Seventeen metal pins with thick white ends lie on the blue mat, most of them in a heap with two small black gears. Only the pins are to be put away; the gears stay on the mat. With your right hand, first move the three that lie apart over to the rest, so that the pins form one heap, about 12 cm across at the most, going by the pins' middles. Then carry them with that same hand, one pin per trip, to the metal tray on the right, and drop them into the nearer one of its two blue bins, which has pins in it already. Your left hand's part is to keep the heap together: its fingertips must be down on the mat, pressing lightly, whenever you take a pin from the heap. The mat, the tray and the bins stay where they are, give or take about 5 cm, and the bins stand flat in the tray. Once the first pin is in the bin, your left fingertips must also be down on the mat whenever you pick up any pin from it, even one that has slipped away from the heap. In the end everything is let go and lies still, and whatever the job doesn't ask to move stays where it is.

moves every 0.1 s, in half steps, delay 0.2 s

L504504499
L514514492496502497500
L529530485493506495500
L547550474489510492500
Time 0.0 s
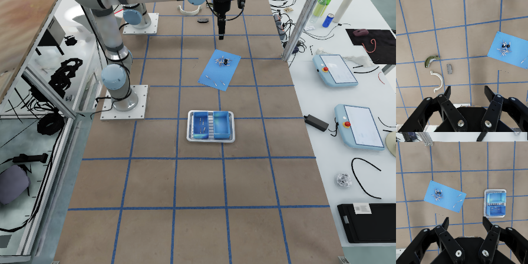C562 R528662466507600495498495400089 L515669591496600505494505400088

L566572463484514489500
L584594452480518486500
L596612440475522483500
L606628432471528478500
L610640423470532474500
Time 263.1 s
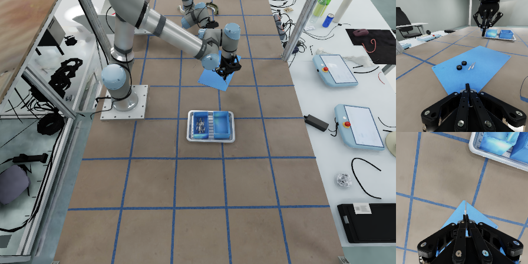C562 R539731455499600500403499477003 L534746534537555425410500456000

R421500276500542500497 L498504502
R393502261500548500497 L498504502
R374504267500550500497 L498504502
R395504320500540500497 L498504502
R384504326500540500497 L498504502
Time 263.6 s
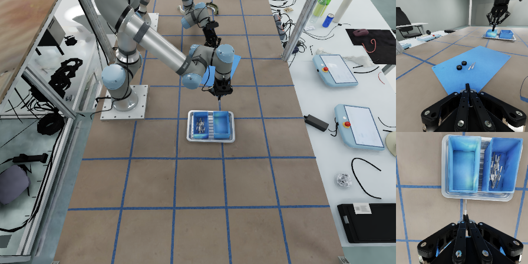C562 R529731422500600500400500498003 L534746534537555425410500456000

R384506346500538500497 L500504502
R386506365502536500497 L500504502
R405506395502528500497 L498504502
R433504431502520500497 L498504502
R459504460500512500497 L498504502
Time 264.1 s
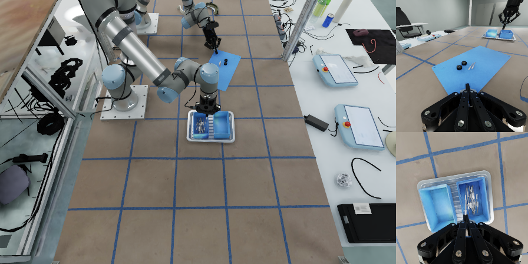C562 R511732394500600500402500520003 L534746534537555425410500456000

R477502480500506500497 L498504502
R489502492 L498504502
R494502497 L498504502
R496502499 L500504502
L500504502
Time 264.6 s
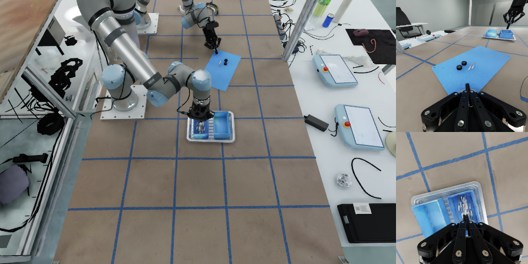C562 R506732389500600500403500525003 L534746534537555425410500456000

L498504502
L498504502
L498504502
L498504502
L498504502
L498504502
L498504502
R500512498 L500504502
R500522500 L500504502
R500532500 L500504502
R500536500 L498504502
R500538500 L498504502
R500534500 L498504502
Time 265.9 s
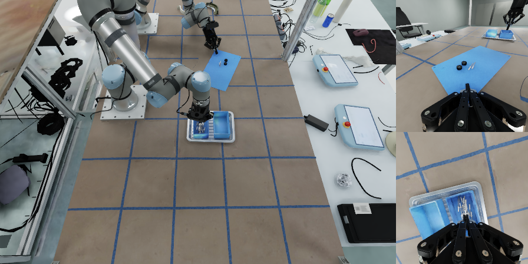C562 R506734389500600500403500525003 L534746534537555425410500456000

R500528500500500500515 L498504502
R500522500500500500515 L498504502
R500504500500500500515 L500504502
R500486500500500500515 L498504502
R500472502 L498504502
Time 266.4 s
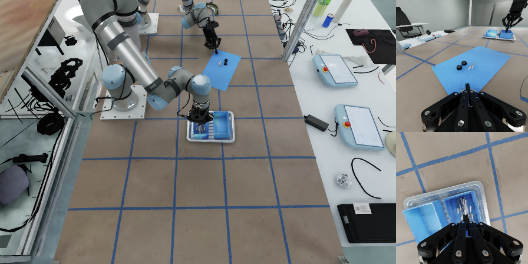C562 R506738389500600500403500525017 L534746534537555425410500456000

R500460500 L498504502
R502454500 L498504502
R502464500 L500504502
R502474500 L500504502
R500486500 L498504502
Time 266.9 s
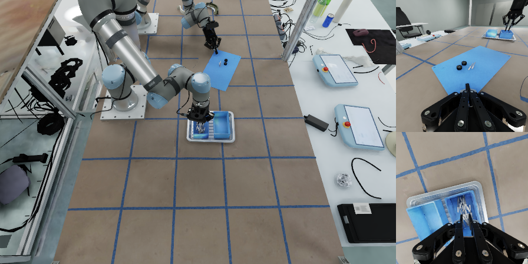C562 R506734389500600500403500525018 L534746534537555425410500456000

R500492500 L498504502
L498504502
L498504502
L498504502
L498504502
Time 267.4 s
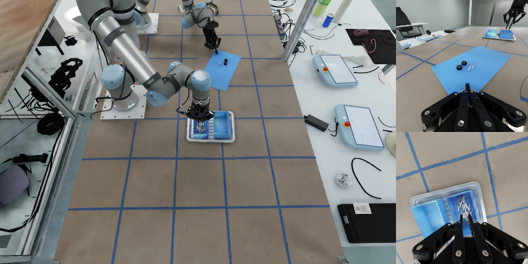C562 R505732389500600500403500525018 L534746534537555425410500456000

L500504502
L500504502
L498504502
L498504502
L498504502
R509502506 L498504502
R529502528502498500500 L498504502
R562502560500496500500 L500504502
R599502606500494500500 L498504502
R630504658500490502500 L498504502
R654508713500488502500 L498504502
R623506681500490502500 L498504502
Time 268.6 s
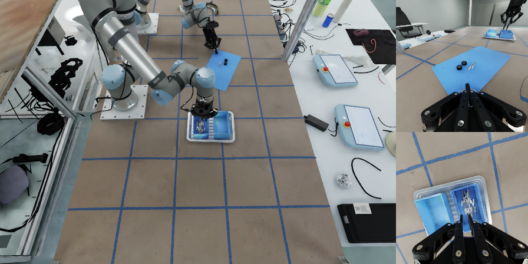C562 R514732397500600500403500524018 L534746534537555425410500456000

R627510725500488500500 L498504502
R623516769500488500500 L498504502
R595514723500490500500 L498504502
R590520773500488500500 L498504502
R560516706500492500500 L500504502
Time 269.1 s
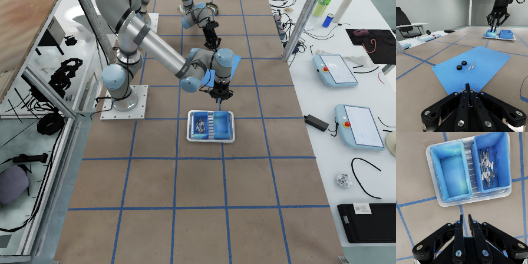C562 R535734430500600500402500518018 L534746534537555425410500456000

R552520758500490500500 L498504502
R535516698502492500500 L498504502
R525520751502490502500 L498504502
R508526786500490502500 L498504502
R501522738500492502500 L498504502
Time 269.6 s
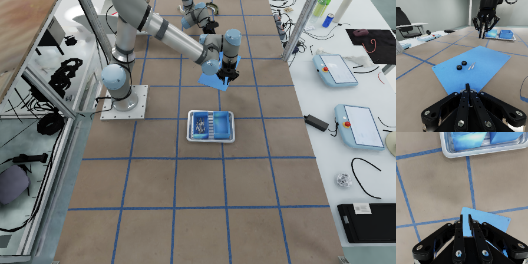C562 R543736461500600500401500513018 L534746534537555425410500456000

R485524758500492500500 L498504502
R471526749500492500500 L500504502
R463524733500492500500 L498504502
R463520690500492500500 L498504502
R470514631 L498504502
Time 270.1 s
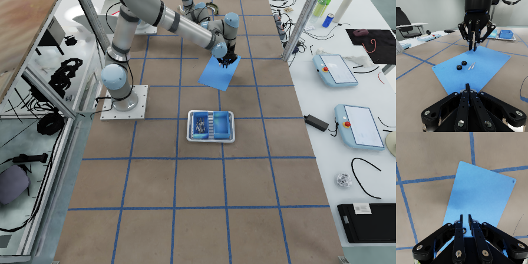C562 R543740499500600500400500509018 L534746534537555425410500456000

R480508578 L498504502
R488504541 L498504502
R492502521 L498504502
R496502509 L500504502
L498504502
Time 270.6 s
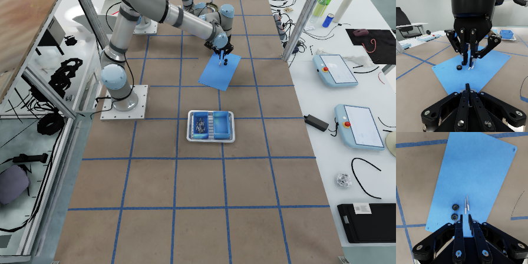C562 R540742518500600500400500506018 L534746534537555425410500456000

R501500496 L500504502
R501500492 L498504502
R501500492 L498504502
R501500492 L498504502
R501500492 L498504502
R501500492 L498504502
R501500492 L500504502
R501500492 L498504502
R499498494 L498504502
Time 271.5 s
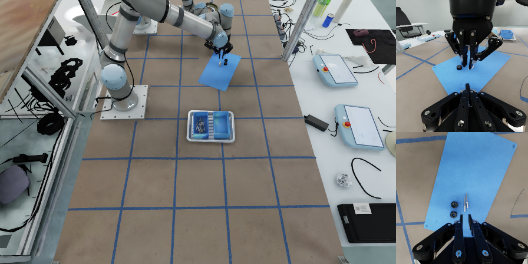C562 R539742519500600500400500506018 L534746534537555425410500456000

R500498498 L498504502
L498504502
R500496502 L498504502
R500496502 L498504502
R500496502 L500504502
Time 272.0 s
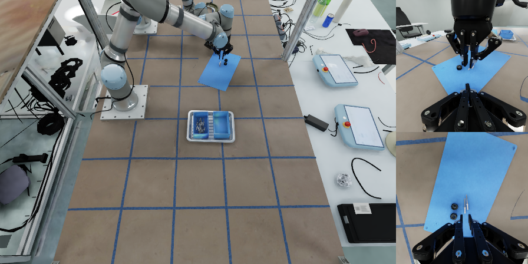C562 R539742518499600500400499506018 L534746534537555425410500456000

R501496504 L500504502
R501496504 L498504502
R501498504 L498504502
R501498504 L498504502
R501504504500500500495 L500504502
R501508504500500500495 L498504502
R501512504500500500495 L498504502
R501516504 L498504502
R499518504 L498504502
R500518502 L498504502
R498518502 L498504502
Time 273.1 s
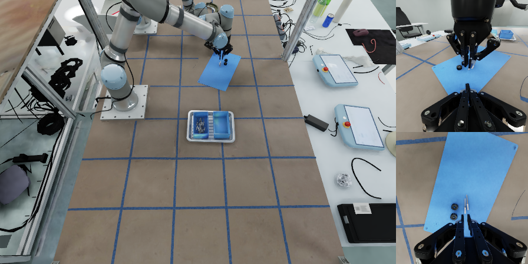C562 R539743518500600500400500506013 L534746534537555425410500456000

R498516502 L498504502
R499516504 L500504502
R499514504 L498504502
R499514504 L498504502
R499512504 L498504502
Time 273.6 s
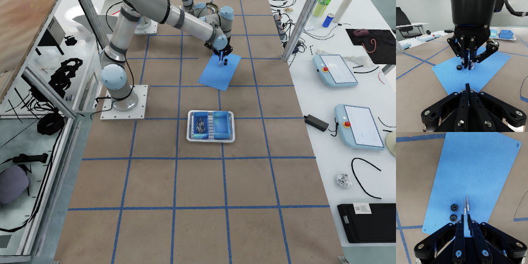C562 R539745518500600500400500506013 L534746534537555425410500456000

R498512502 L498504502
R498512502 L500504502
R498512502 L498504502
R497510504 L498504502
R499510504 L498504502
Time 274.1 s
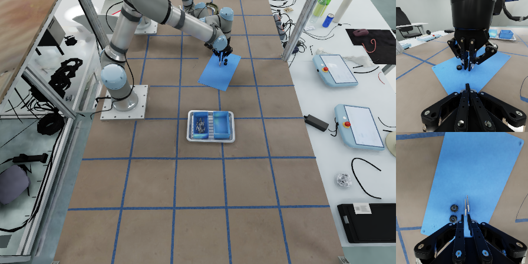C562 R539746518500600500400500506013 L534746534537555425410500456000

R499510504 L498504502
R499510504 L500504502
R500510500 L498504502
R498508498 L498504502
R498506498 L498504502
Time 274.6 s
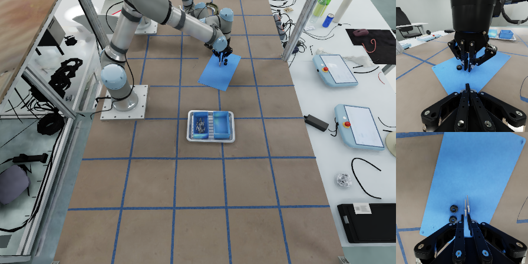C562 R539747518500600500400500506013 L534746534537555425410500456000

R498506500 L498504502
R498504500 L498504502
L498504502
L498504502
L498504502
L500504502
L498504502
L498504502
L498504502
L498504502
L498504502
L498504502
L500504502
L498504502
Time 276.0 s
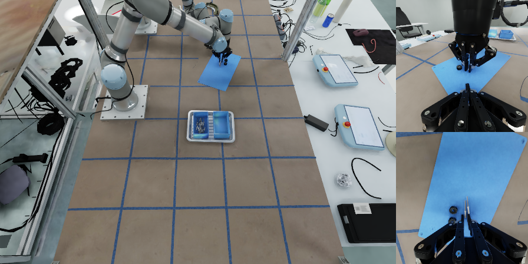C562 R539748518499600500400499506013 L534746534537555425410500456000

R502500500500500500488 L498504502
R502498500500500500488 L498504502
R502498500500500500488 L498504502
L498504502
L498504502
L498504502
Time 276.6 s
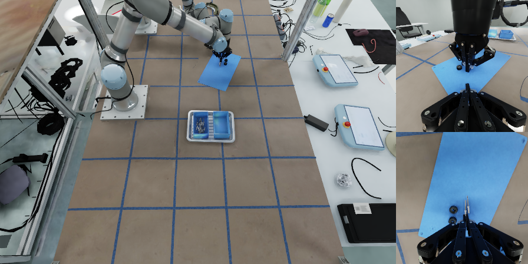C562 R539748518499600500400499506004 L534746534537555425410500456000

L500504502
L500504502
L498504502
L498504502
L498504502
L498504502
L498504502
R500492500 L498504502
R500482500 L500504502
R500472500 L500504502
R500460500 L500504502
R502452500 L498504502
R502448500 L498504502
R502446500 L498504502
R500450500 L500504502
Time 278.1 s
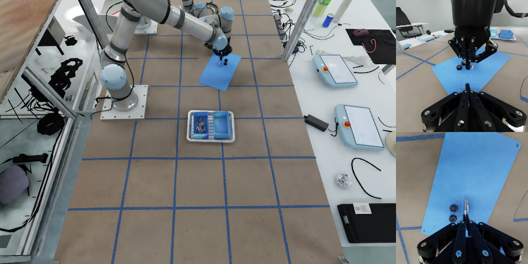C562 R539744518499600499400499506004 L534746534537555425410500456000

R500462500 L498504502
R500474500 L498504502
R500484500 L498504502
R502490500 L498504502
R502494500 L498504502
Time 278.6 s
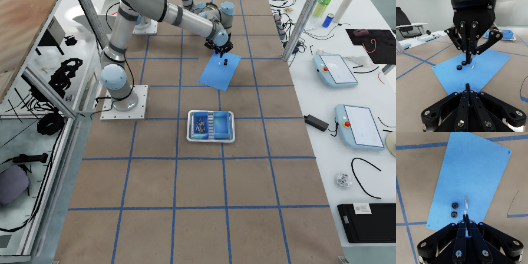C562 R539739518499600499400499506004 L534746534537555425410500456000

L500504502
L498504502
L498504502
L498504502
L498504502
L498504502
L498504502
L498504502
R503500484 L500504502
R511496441500502500497 L498504502
R521490374500506500497 L498504502
R525482295500508500497 L498504502
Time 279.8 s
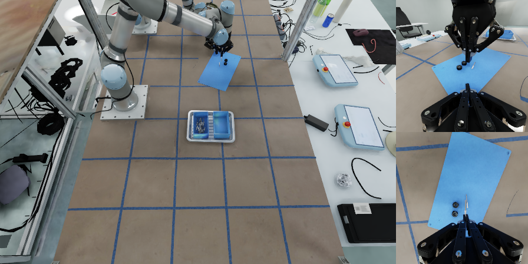C562 R539737518499600500400499506004 L534746534537555425410500456000

R521478219500510500497 L498504502
R513482262500508500497 L498504502
R494480220500510500497 L498504502
R489486293500508500497 L500504502
R468484244500510500497 L500504502
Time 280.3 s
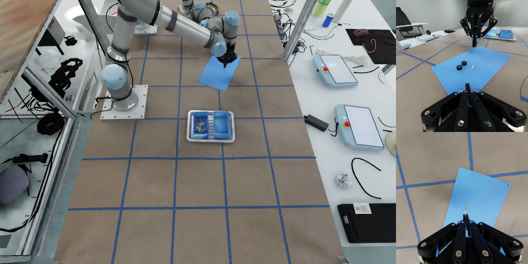C562 R543735485499600500401500510004 L534746534537555425410500456000

R438484206500512500497 L498504502
R441486255500510500497 L498504502
R409488229500512500497 L498504502
R426492305502510500497 L498504502
R397494284502512500497 L498504502
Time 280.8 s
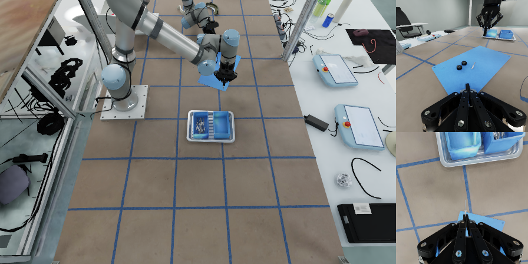C562 R537733446500600499401500516004 L534746534537555425410500456000

R374496276502512500497 L500504502
R392496322500510500497 L500504502
R378498323500510500497 L500504502
R374502343500510500497 L498504502
R377502361500510500497 L498504502
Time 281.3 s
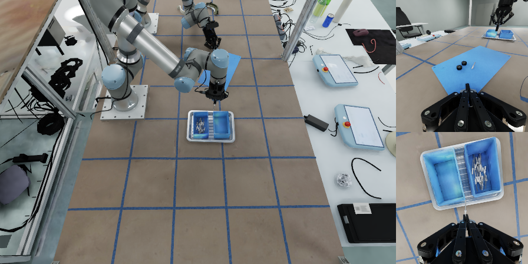C562 R522732415499600500402500521004 L534746534537555425410500456000

R398504394500508500497 L498504502
R429502430 L498504502
R456502461 L498504502
R477502480 L500504502
R487500492 L498504502
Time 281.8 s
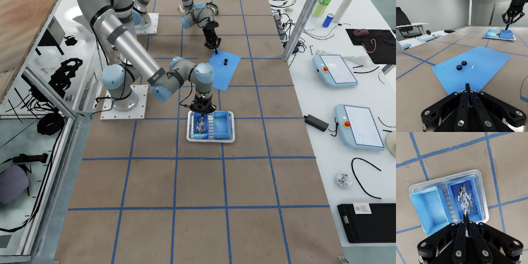C562 R508732398500600500403500525004 L534746534537555425410500456000

R494500497 L500504502
L498504502
L498504502
L498504502
L498504502
L498504502
L500504502
L498504502
L498504502
L498504502
R500512500 L498504502
R500522500 L498504502
R500532500 L500504502
R500538498 L498504502
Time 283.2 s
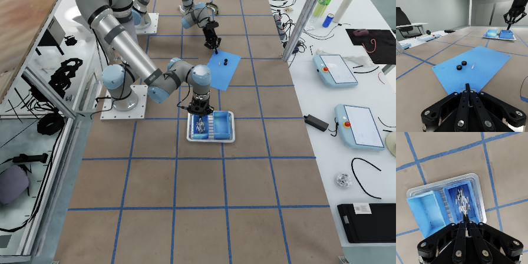C562 R506732396500600500403500526004 L534746534537555425410500456000

R500538500 L498504502
R500534498 L498504502
R500526500500500500515 L498504502
R500522500500500500515 L498504502
R500502500500500500515 L498504502
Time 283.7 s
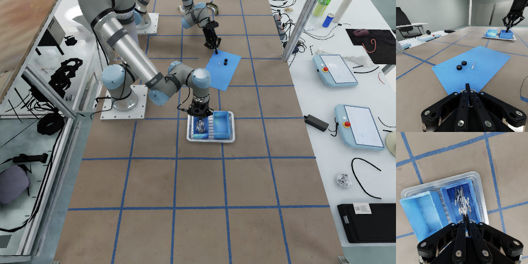C562 R506737396500600500403500526004 L534746534537555425410500456000

R500486500500500500515 L498504502
R502472500 L498504502
R502460498 L500504502
R502454498 L500504502
R502464498 L498504502
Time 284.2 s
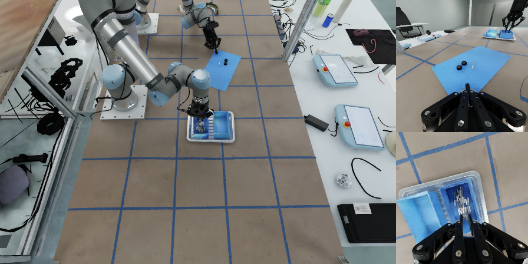C562 R505737397499600500403499526018 L534746534537555425410500456000

R502474498 L498504502
R502484498 L498504502
R502492498 L498504502
R502496498 L498504502
L498504502
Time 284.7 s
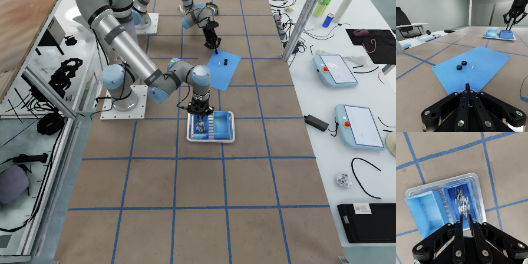C562 R505732397499600500403499526018 L534746534537555425410500456000

L500504502
L500504502
L498504502
L498504502
L498504502
L498504502
L500504502
R507500507 L498504502
R527500527500496500500 L498504502
R559502564500492500500 L498504502
R594504611500488500500 L498504502
R623508663500484500500 L498504502
R643512717500480500500 L498504502
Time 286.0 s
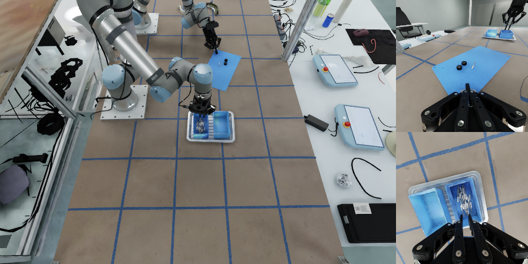C562 R509732399500600500403500524018 L534746534537555425410500456000

R615510684500484502500 L498504502
R615514727500482502500 L500504502
R608520766500480502500 L500504502
R581518722500484500500 L498504502
R575522766500482500500 L498504502
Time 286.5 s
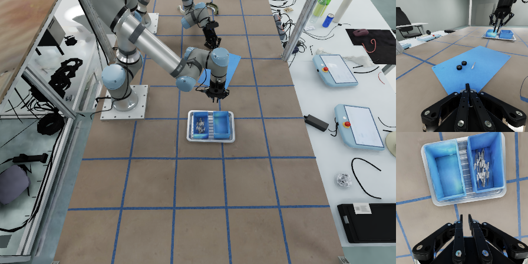C562 R529733430500600500401500515018 L534746534537555425410500456000

R549518700500488500500 L498504502
R541524743500484500500 L498504502
R524528777500484502500 L498504502
R515524728500486502500 L498504502
R499528750500486502500 L498504502
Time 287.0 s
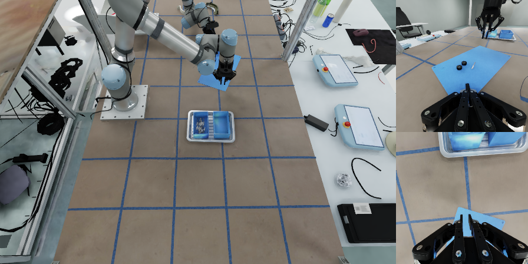C562 R539736462500600500400500507018 L534746534537555425410500456000

R484528743500486500500 L498504502
R474528729500486500500 L498504502
R474524688500488500500 L500504502
R478516630500492500500 L498504502
R484510578 L498504502
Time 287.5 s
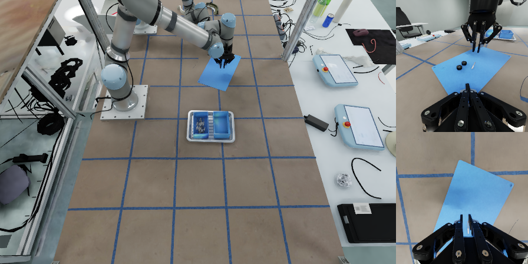C562 R539740499500600500400500500018 L534746534537555425410500456000

R490506541 L498504502
R492504519 L498504502
R494502509 L498504502
R497502504 L500504502
R497502504 L500504502
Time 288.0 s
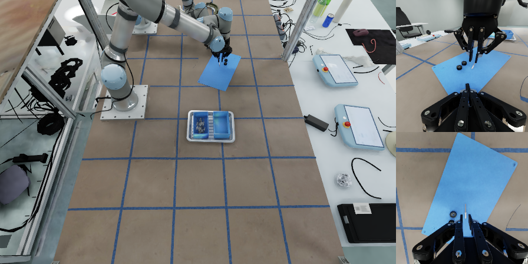C562 R537742511500600500400500497018 L534746534537555425410500456000

L498504502
L498504502
L498504502
L498504502
L498504502
L498504502
L498504502
L500504502
L500504502
R500508498500500500495 L498504502
R500516498500500500495 L498504502
R500526498500500500495 L498504502
R500536498 L498504502
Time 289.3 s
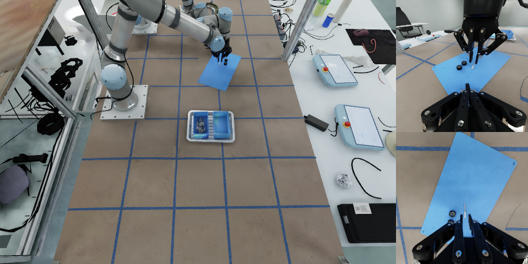C562 R537742512500600500400500497018 L534746534537555425410500456000

R500536498 L498504502
R500532498 L498504502
R500524498 L500504502
R500518498 L500504502
R500512498 L498504502
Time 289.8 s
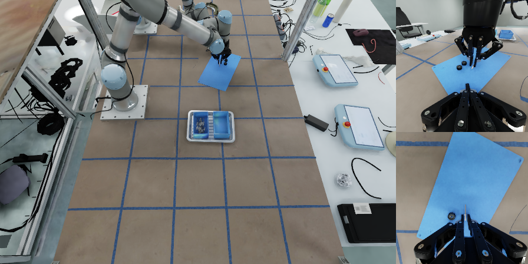C562 R537746512500600500400500497013 L534746534537555425410500456000

R500508498 L498504502
R500504498 L498504502
R498502498500500500488 L498504502
R498502498500500500488 L498504502
R500500498500500500488 L498504502
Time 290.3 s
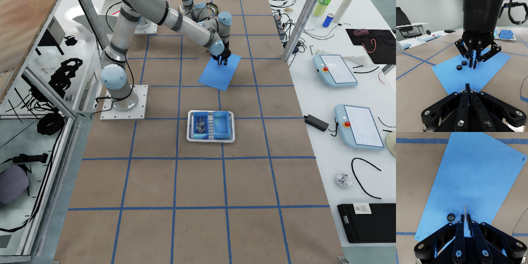C562 R537748512500600500400500497013 L534746534537555425410500456000

R500500498 L498504502
L500504502
L500504502
L500504502
L500504502
L498504502
L498504502
L498504502
L498504502
L498504502
R500490500 L498504502
R500482500 L498504502
R500470500 L498504502
R500458502 L498504502
R502452502 L500504502
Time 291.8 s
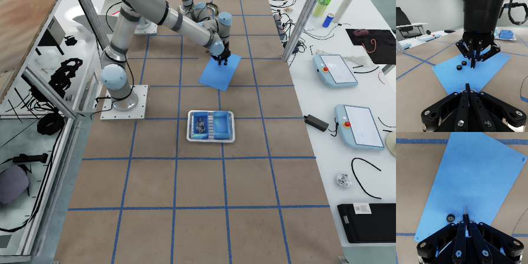C562 R537748511499600500400499497005 L534746534537555425410500456000

R502448502 L498504502
R502446502 L498504502
R502450502 L498504502
R502460502 L498504502
R502472502 L498504502
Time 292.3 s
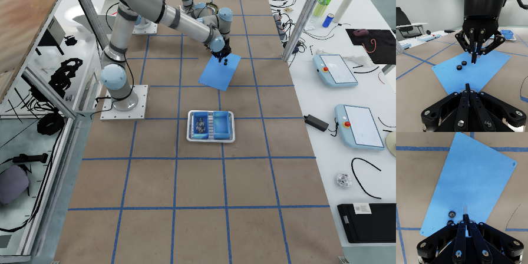C562 R537742511499600500400499497005 L534746534537555425410500456000

R502482502 L498504502
R502490502 L500504502
R502494502 L498504502
R502496502 L498504502
L498504502
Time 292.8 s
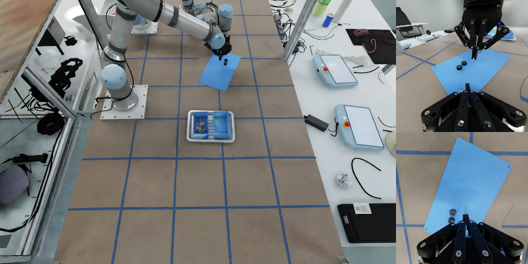C562 R537738511499600500400499497005 L534746534537555425410500456000

L498504502
L498504502
L498504502
L500504502
L498504502
L498504502
R502498480 L498504502
R511494429500504500496 L498504502
R517488351500508500496 L498504502
R518482259500514500496 L498504502
R514484289500514500496 L498504502
R499482229500518500496 L498504502
R493486295500514500496 L500504502
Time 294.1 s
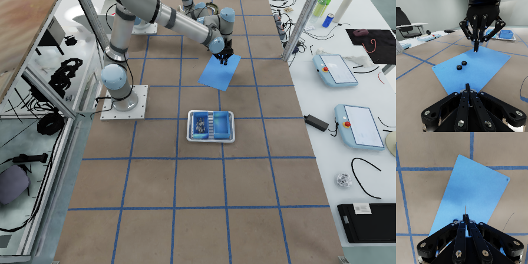C562 R539736497500600500400500500005 L534746534537555425410500456000

R469484238500516500496 L498504502
R470490299500512500496 L500504502
R439488243500516500496 L498504502
R449492303502514500496 L498504502
R414492259502518500496 L498504502
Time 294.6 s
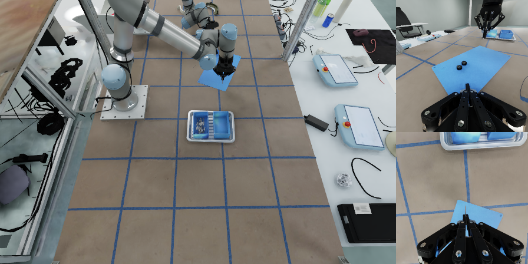C562 R537733461500600499400500508005 L534746534537555425410500456000

R383494239502522500496 L498504502
R397496288500518500496 L498504502
R375498286500518500496 L500504502
R367502307500518500496 L498504502
R367504327500516500496 L500504502
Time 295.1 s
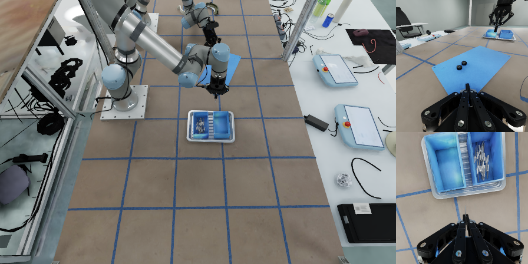C562 R525732426500600500401500517005 L534746534537555425410500456000

R387504363500514500496 L498504502
R419504410500510500496 L498504502
R451504448500506500496 L498504502
R472502475 L500504502
R486502487 L498504502
